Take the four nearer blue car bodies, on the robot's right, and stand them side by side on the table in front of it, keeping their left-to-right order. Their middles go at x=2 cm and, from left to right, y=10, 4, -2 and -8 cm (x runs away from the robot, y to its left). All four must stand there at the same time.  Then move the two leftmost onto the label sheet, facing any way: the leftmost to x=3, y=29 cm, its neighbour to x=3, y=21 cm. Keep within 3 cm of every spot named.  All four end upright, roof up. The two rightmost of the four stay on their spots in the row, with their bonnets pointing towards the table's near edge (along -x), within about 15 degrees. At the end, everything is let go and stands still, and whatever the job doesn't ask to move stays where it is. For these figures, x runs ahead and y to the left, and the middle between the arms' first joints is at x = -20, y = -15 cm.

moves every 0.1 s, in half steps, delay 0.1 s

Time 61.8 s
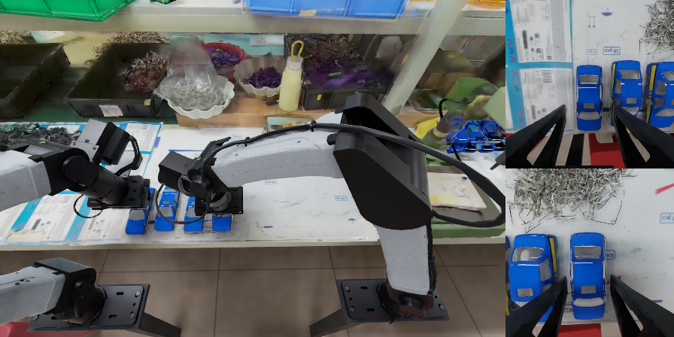C551 R488637325501593536600499501062 L435629325499594533600500502065

R491444505 L499540496
R483416508501500507500 L498538494
R482422506502500509500 L499524496
R499414508503500510510 L500520497
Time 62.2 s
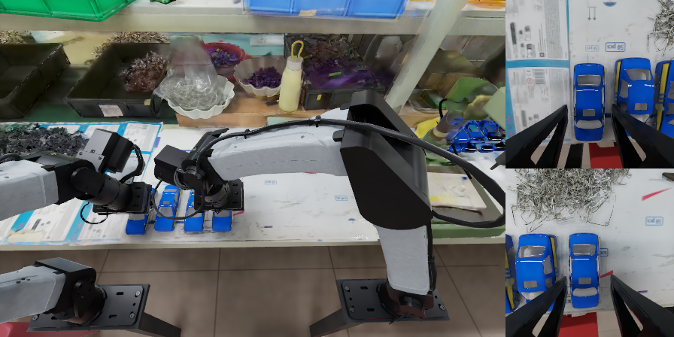C551 R489632325505594535600495501062 L435634324500594533600500502062

R516406508503500510510 L500520500
R512410509504500515506 L500518497
R517414512505500516516 L499516496
R528430514503500513516 L500514500
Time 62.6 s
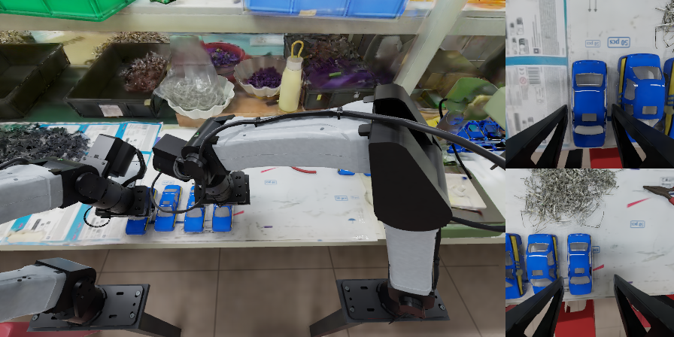C551 R492624324504594535600494502075 L434637324500594533600500502062

R533446513502500509508 L500512500
R538458506501500507509 L500508497
R535466503499500506509
R535468503499500506505
